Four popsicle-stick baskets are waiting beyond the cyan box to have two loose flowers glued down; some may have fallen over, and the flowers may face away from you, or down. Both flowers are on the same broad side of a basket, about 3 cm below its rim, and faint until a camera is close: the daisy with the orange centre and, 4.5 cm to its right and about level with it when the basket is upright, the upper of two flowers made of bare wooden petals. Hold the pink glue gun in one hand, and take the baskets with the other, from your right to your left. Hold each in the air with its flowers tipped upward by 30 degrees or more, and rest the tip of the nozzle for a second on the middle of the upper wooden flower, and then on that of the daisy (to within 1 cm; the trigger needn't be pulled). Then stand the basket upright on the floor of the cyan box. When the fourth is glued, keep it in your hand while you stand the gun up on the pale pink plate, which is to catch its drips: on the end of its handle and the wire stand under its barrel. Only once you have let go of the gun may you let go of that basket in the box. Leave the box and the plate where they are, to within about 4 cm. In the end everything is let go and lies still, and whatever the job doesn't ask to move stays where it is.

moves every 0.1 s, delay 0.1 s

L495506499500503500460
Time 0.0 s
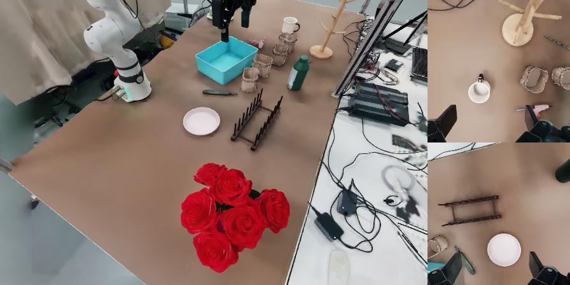C554 R515571392508600500435505424088e415528460 L652584620503600497451498413088e551531687

L491511498500505500460
L484520496500509500461
L480524496500512499472
L477528495500512499482
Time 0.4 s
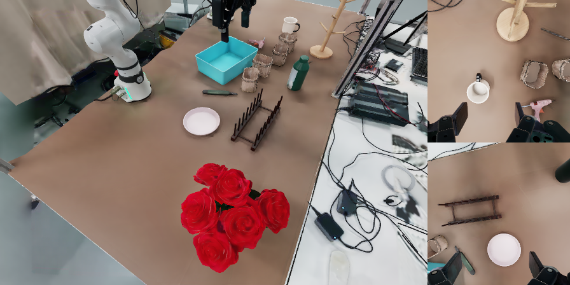C554 R515571392508600500435505424088e415528460 L648590618502600497442499419059e548529689

L478527496500512499492
L480525496501512500500
L480526496501512499500
L479527495500512499500
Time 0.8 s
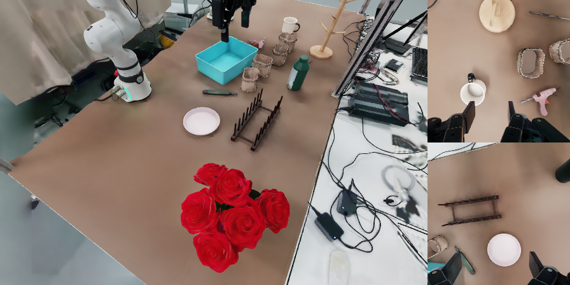C554 R515571392508600500435505424088e415528460 L638601616501600498427499431046e542527691

L477527496500512499500
L478526496500512500500
L478526495500513500500
L479527495500513500500
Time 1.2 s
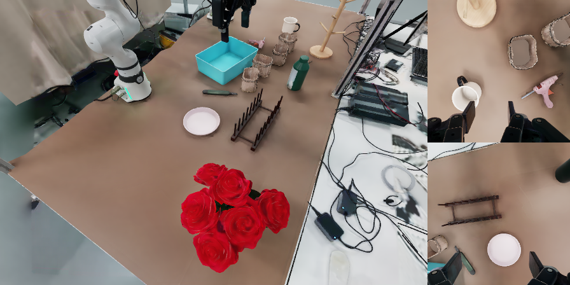C554 R515571392508600500435505424088e415528460 L629612614501600498416500446046e538526693

L478527496500512500500
L478527495499512500500
L478527494499512499500
L478527495500512499500
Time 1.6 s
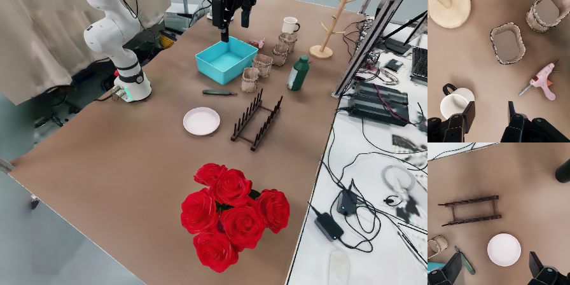C554 R515571392508600500435505424088e415528460 L620624612501600498407500463046e535525693

L478526495500513500500
L479526496500513500500
L479526496500512500500
L478527495500512500500
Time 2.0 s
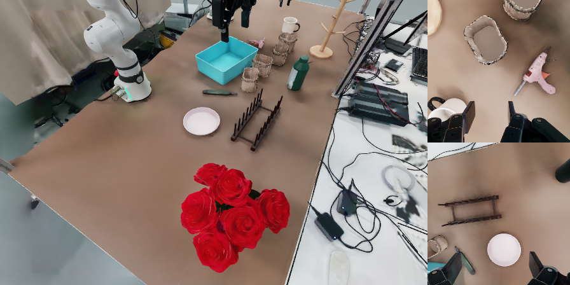C554 R515571392508600500435505424088e415528460 L610635610500600499402500482046e534525693

L479526494500512500500
L480527494500512500500
L479527494500513500500
L478527494500513499500
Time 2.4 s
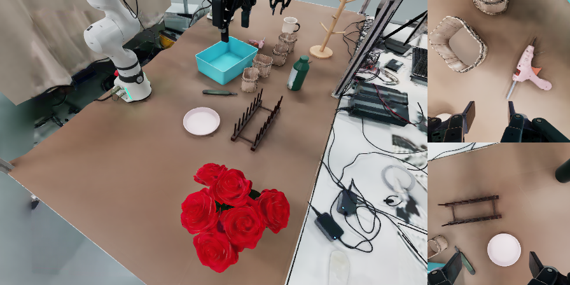C554 R515571392508600500435505424088e415528460 L601646608500600499400500501046e534525691

L481526496500511499500
L484522496500510500500
L490515497500507500500
L492511497500505500500
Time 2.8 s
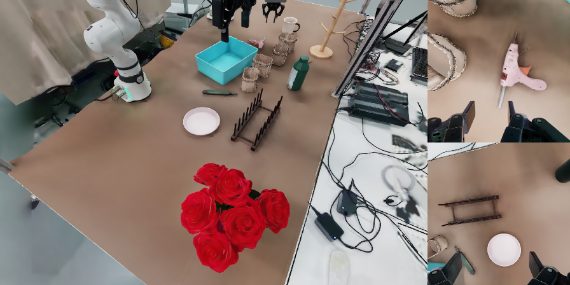C554 R515571392508600500435505424088e415528460 L593656606500600500401500517046e535526689

L492510498500505500500
L492511498499505500500
L494509498499504499500
L497505499
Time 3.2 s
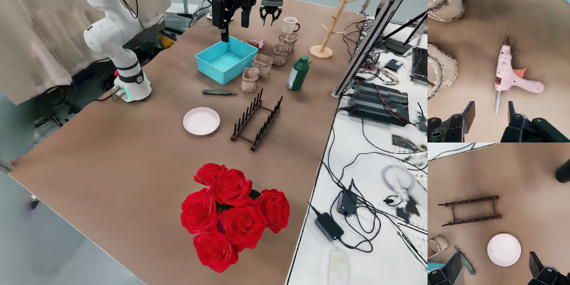C554 R515571392508600500435505424088e415528460 L590660605500600499403500524046e536527687

L497504499500502500500
L497505499
L496506499500502500500
L495506498500503500500
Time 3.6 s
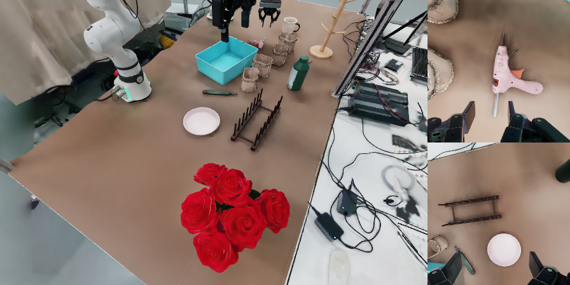C554 R515571392508600500435505424088e415528460 L588662605500600499404500527046e536527686

L496505499500503500500
L498504499
hold
hold
